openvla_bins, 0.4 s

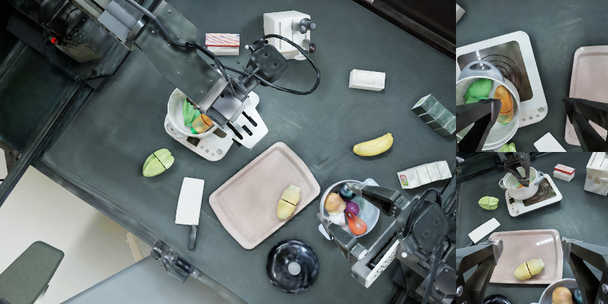R 178 83 519, -63 -50 60, 74 -63 24, 65. L 6 -65 600, 16 3 99, 67 73 -13, 65. Camera 731, -1 -10 -99

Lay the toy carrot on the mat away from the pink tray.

128 128 128 128 128 128 255 94 122 139 81 140 124 142
